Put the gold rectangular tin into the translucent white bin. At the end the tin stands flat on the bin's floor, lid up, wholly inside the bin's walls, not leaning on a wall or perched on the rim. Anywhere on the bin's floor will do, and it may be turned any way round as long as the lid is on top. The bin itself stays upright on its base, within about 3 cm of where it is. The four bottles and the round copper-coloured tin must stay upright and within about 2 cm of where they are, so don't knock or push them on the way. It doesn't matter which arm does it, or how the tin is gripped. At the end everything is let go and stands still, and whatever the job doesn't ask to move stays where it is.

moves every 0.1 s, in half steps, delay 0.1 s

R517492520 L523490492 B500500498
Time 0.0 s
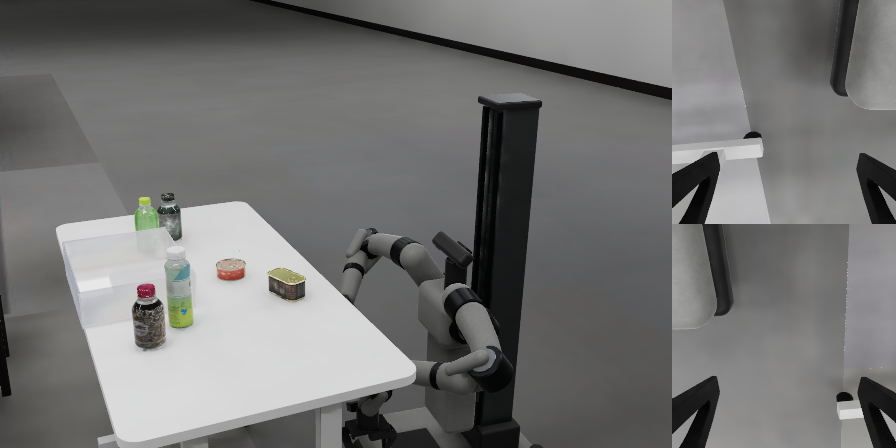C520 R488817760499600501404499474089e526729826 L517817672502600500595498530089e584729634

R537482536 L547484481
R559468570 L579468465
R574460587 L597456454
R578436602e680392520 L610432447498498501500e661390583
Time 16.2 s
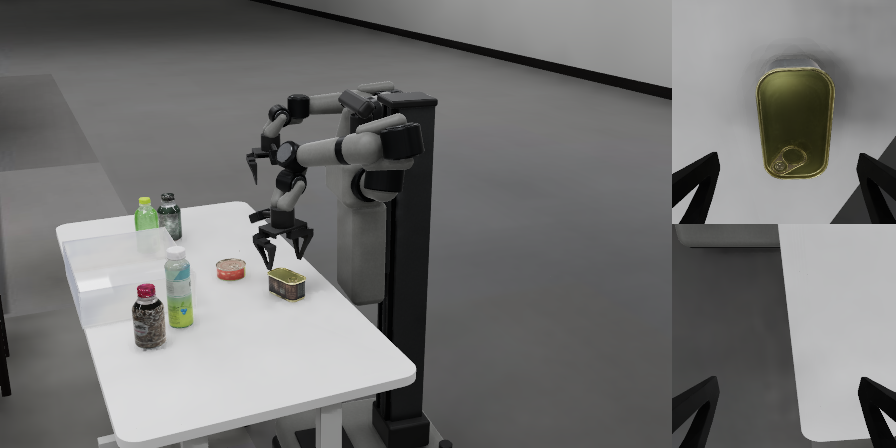C520 R451672803499600500404499473089e538618834 L466687683501600501574499567089e531604654

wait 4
L505514506
L510532509498498501500
L512554510
L512568508501498496500e466506496
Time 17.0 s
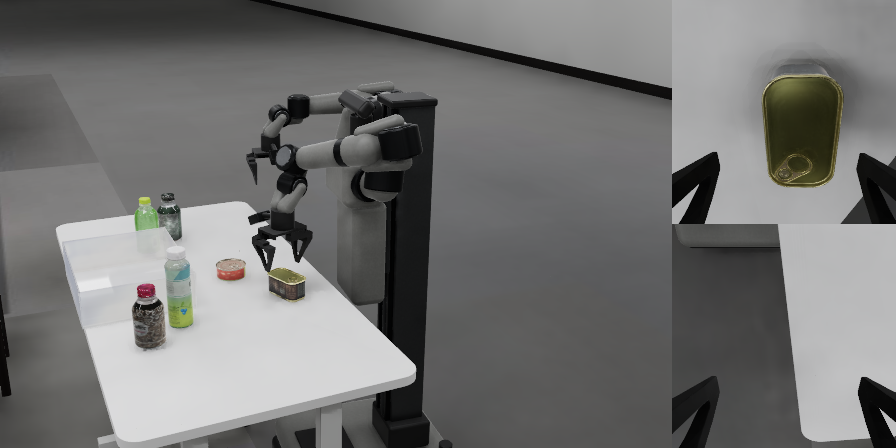C520 R451672803499600500404499473089e538618834 L465689684498600499574502568089e530604654

L509560505e469502499
L502544499
L496524501
L506522502
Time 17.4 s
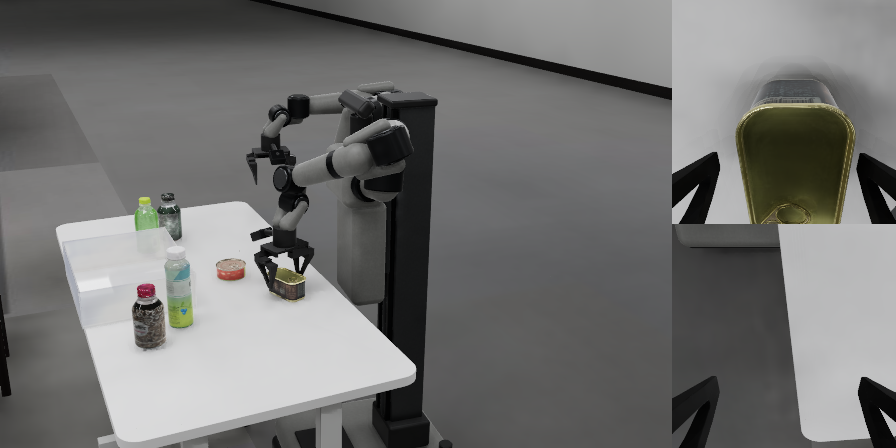C520 R451672803499600500404499473089e538618834 L466700685498600499574502568089e525606653

L508512500501498496460
L506506500501498498460
L506504500501498498460
L506504500501500498460
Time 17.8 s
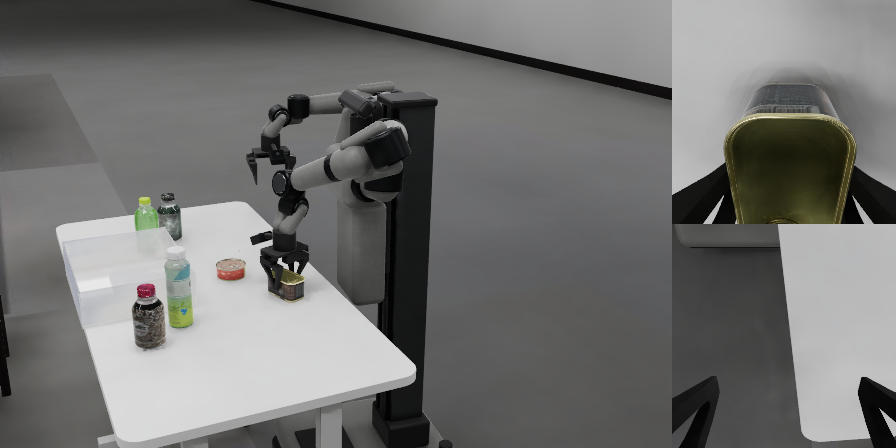C520 R451672803499600500404499473089e538618834 L466701685499600500573501568055e523607653

L506504500501500498460
L506504500501500498460
L506504500501500498460
L506486502
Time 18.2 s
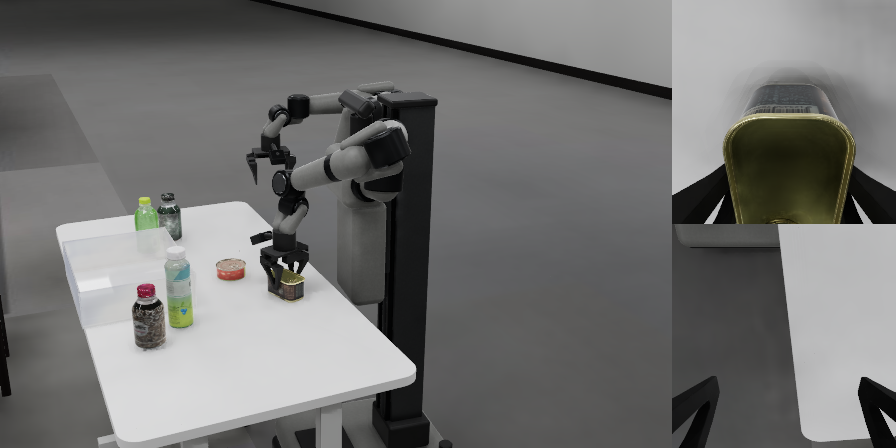C520 R451672803499600500404499473089e538618834 L466701685499600500573501568055e523607653

L506470500
L501434498
L492402493e547456532
L475380493494500507490e545450538
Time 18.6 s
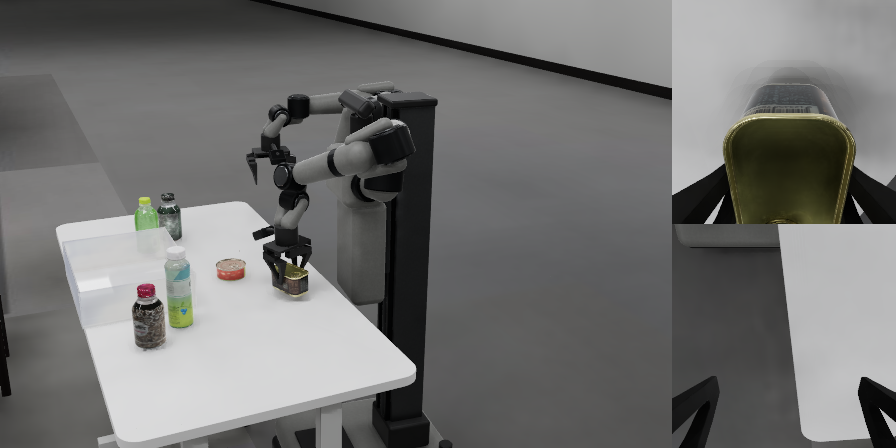C520 R451672803499600500404499473089e538618834 L468696686503600502573496568055e527604654

L471376492494500505490
L465398492494500505490
L466420496496500505490
L480458496
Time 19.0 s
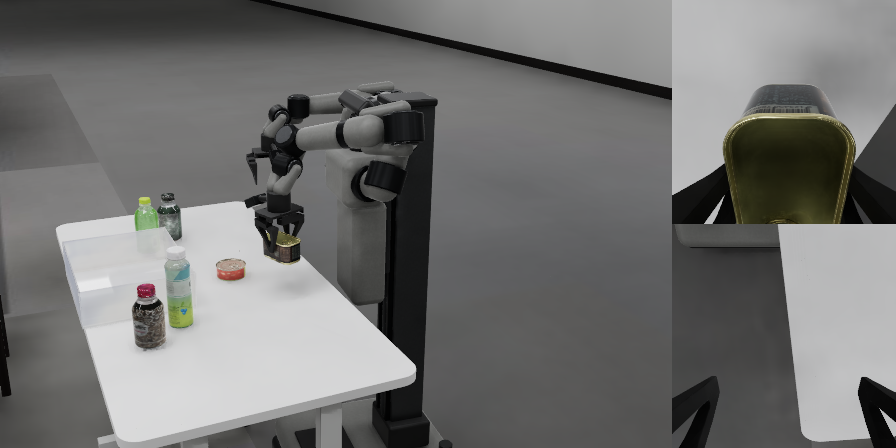C520 R451672803499600500404499473089e538618834 L463676685502600501573498568055e533598660

L488476497e502486513
L497488497e503488511
L496488499
L497488503
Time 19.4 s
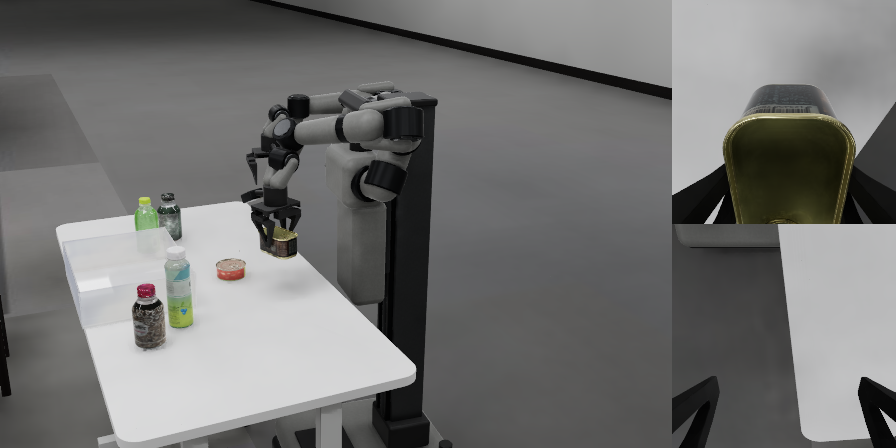C520 R451672803499600500404499473089e538618834 L462673684501600500573499569055e533596661

L498490501
L496490501
L498492501
L498494499
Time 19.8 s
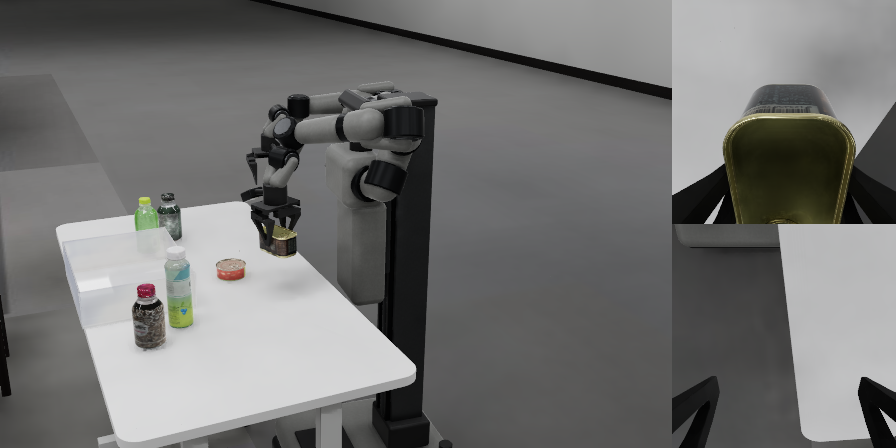C520 R451672803499600500404499473089e538618834 L462673684501600500573500569055e533596661

L500496500
hold
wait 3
L475496499500504500490
L452496499500508500490
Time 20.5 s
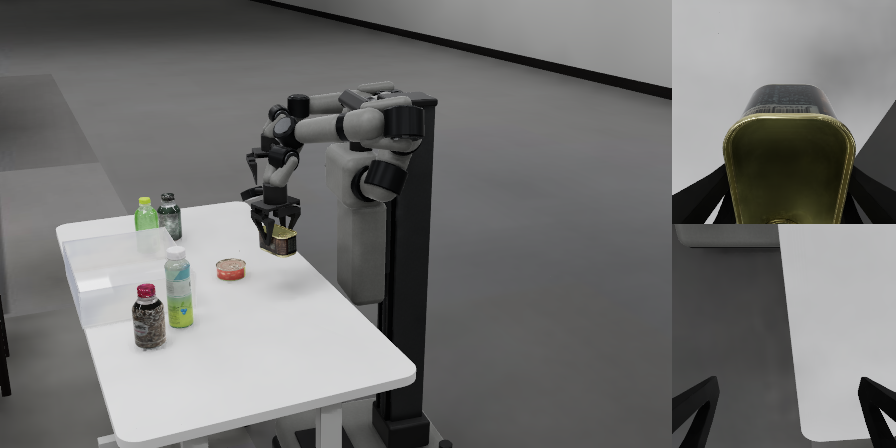C520 R451672803499600500404499473089e538618834 L461672685501600500573500569055e531596662

L417498499498514499490
L402504499499516498490
L377504499501518498490
L368504501501520498490
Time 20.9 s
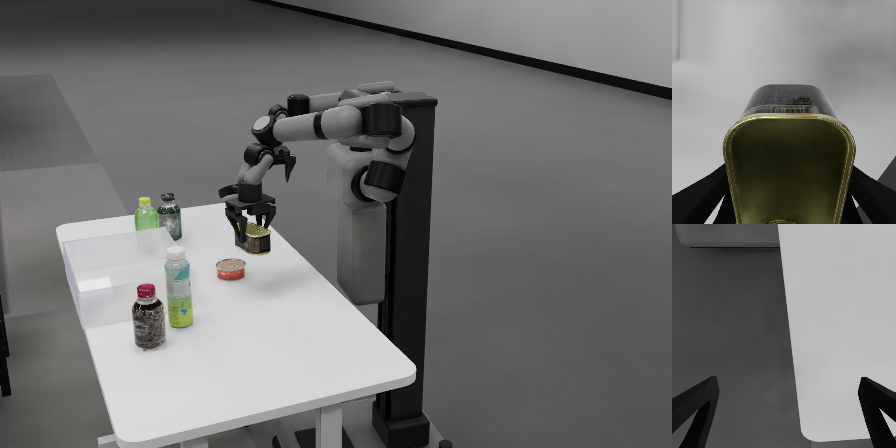C520 R451672803499600500404499472089e538618834 L447671683500600499577501563055e521595662

L362506501501520498490
L365506504501520496490
L363506504501520496490
L363508504499522498490
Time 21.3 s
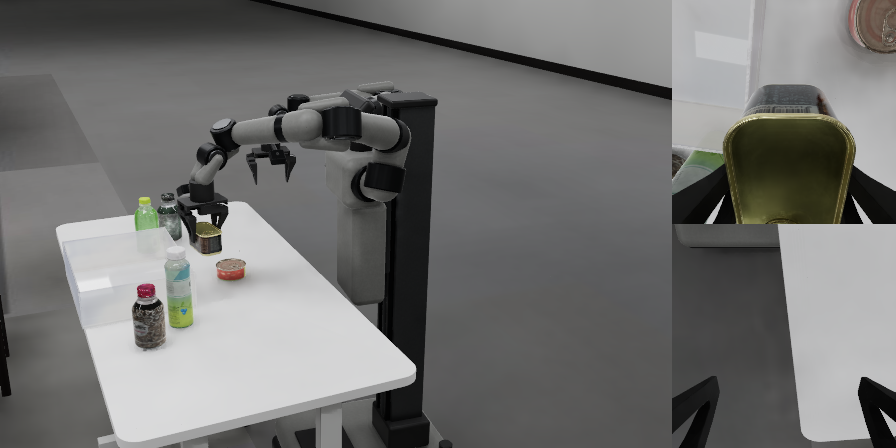C520 R451672803499600500404499472089e538618834 L416670682500600499585501552055e497598668

L363510506499520498490
L364510508501518496490
L374534509501516496490
L385560508501514496490
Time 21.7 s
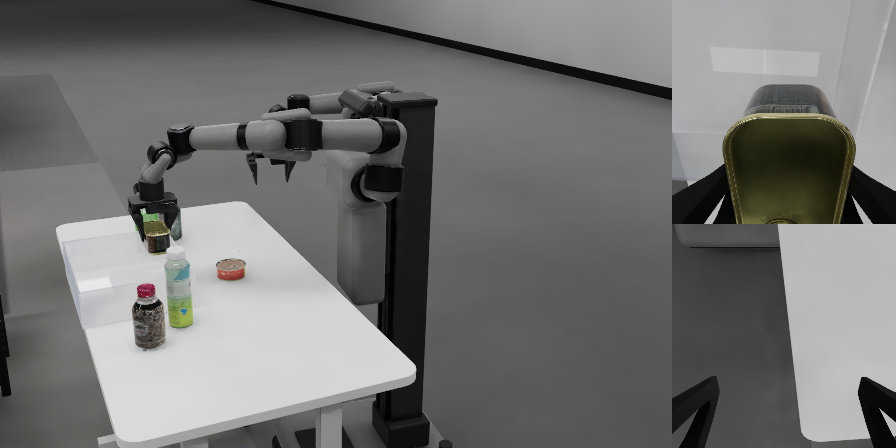C520 R451672803499600500404499472089e538618834 L387669681499600499591502542055e477607679

L431598513500508494490
L472620517500504494490
L493610510
L499590498
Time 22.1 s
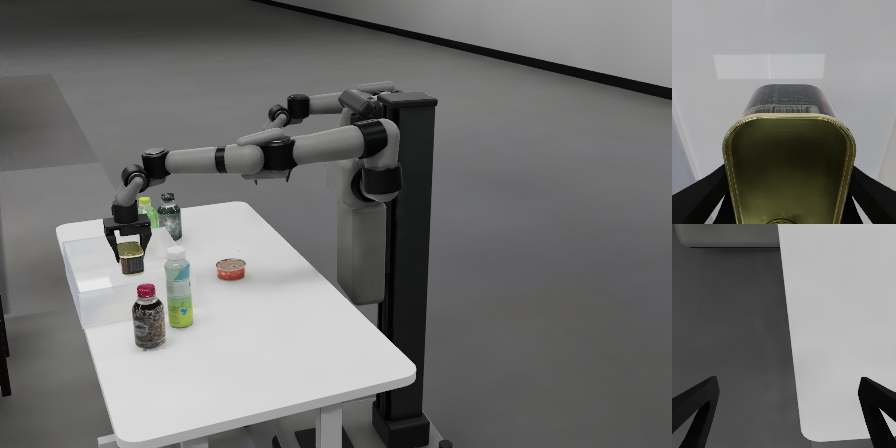C520 R451672803499600500404499472089e538618834 L374683683500600499593500538055e464619689

L500564492
L502552494
L501536496
L501524498
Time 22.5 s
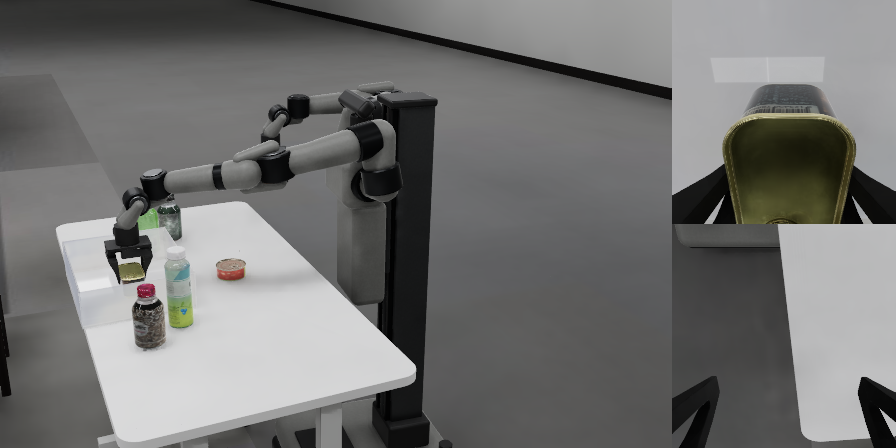C520 R451672803499600500404499473089e538618834 L374698683501600500593499538055e462626688

L499510498
L501506498
L501504496e501502490
L501504498
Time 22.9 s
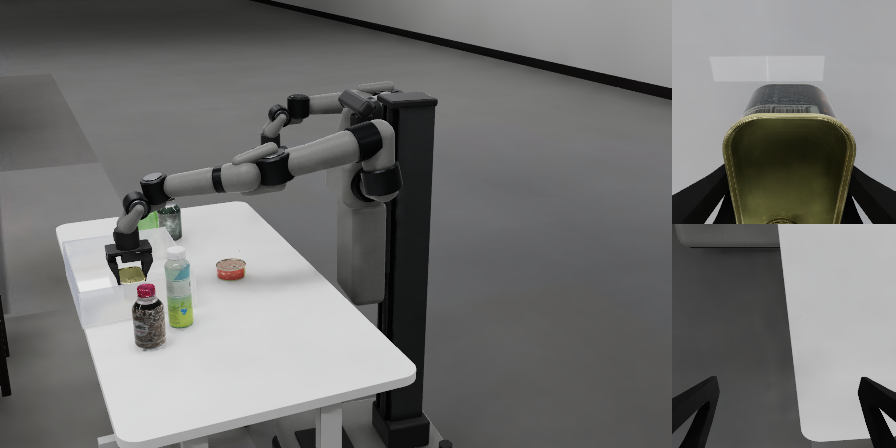C520 R451672803499600500404499473089e538618834 L374699683501600500593499538055e461627689

L501504496
L502504492
L504500495
L502500494
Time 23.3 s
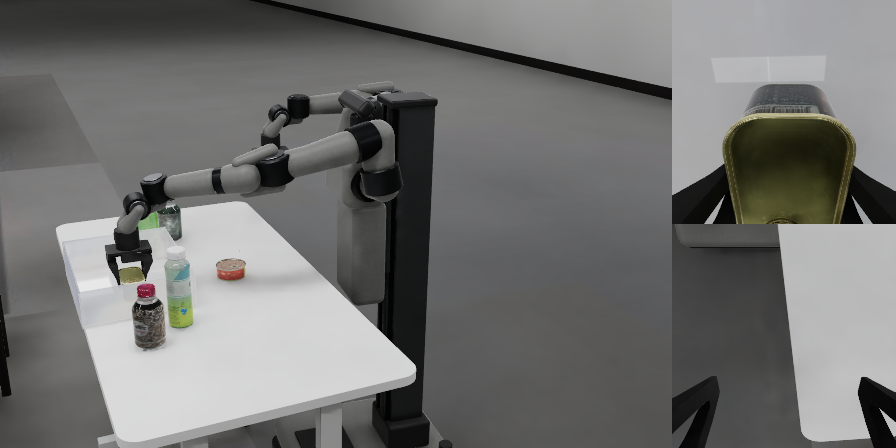C520 R451672803499600500404499473089e538618834 L374700683501600499593500537055e461628688

L501498496
hold
hold
hold
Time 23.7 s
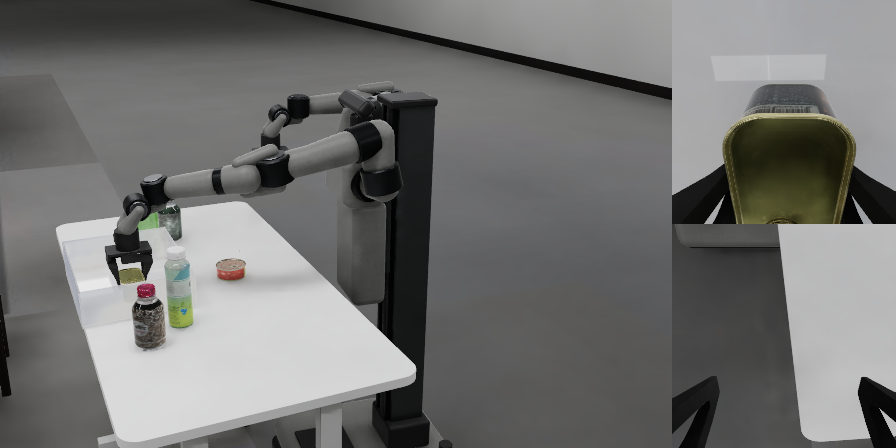C520 R451672803499600500404499473089e538618834 L374700682501600499593500537055e461628688

L499498502500500500536
L499498502500500500536
L499498502500500500532
L500498500500500500512
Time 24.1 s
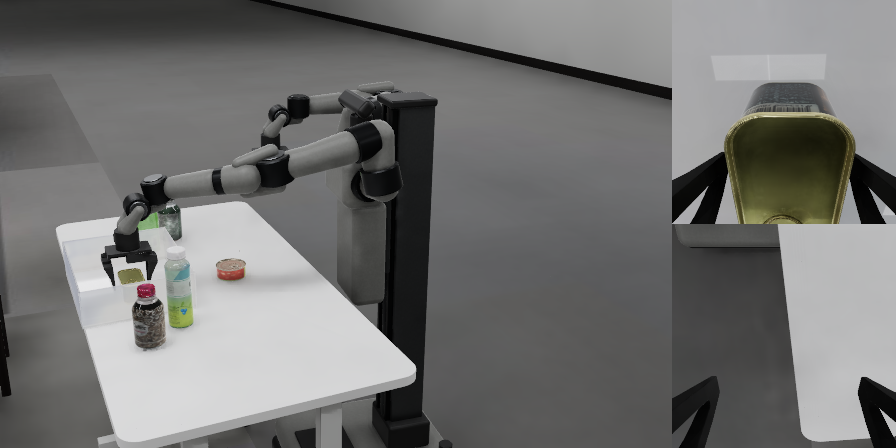C520 R451672803499600500404499473089e538618834 L374700682501600499593500537082e461628688

hold
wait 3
L500476500
L500454500
L502416501
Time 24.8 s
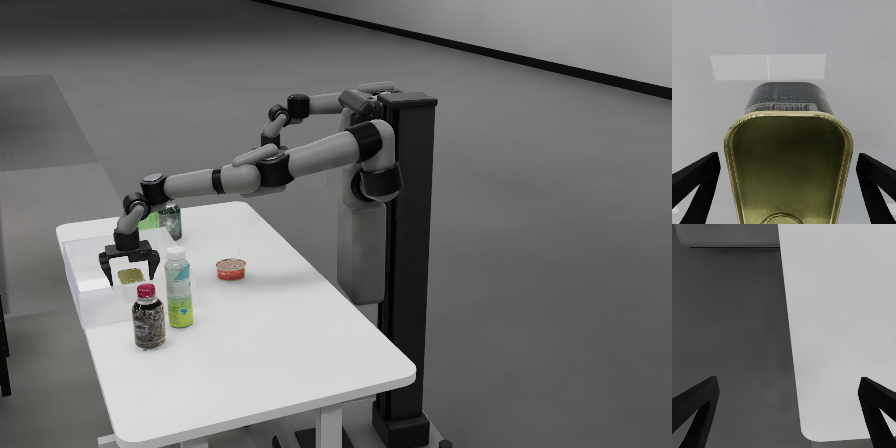C520 R451672803499600500404499473089e538618834 L374699682501600499593499537088e462627688

L502394499
L518386501
L534390506
L543414502
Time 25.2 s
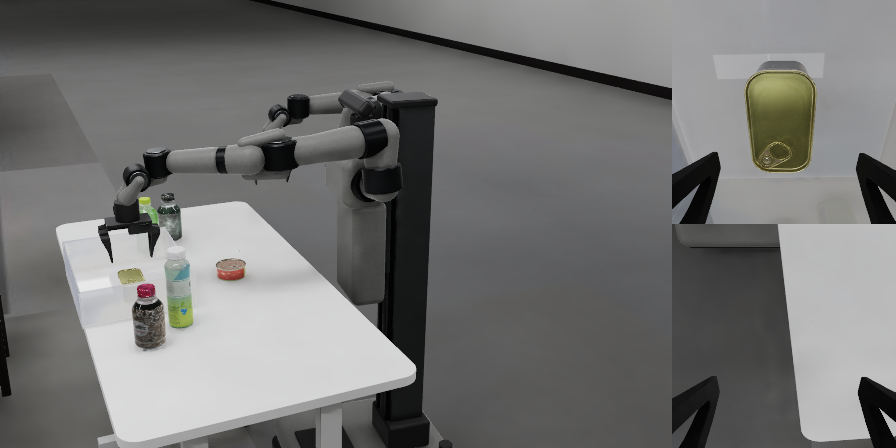C520 R451672803499600500404499473089e538618834 L376680684501600499593500537088e465618687

L540436497
L526468497
L509488496
L504496499
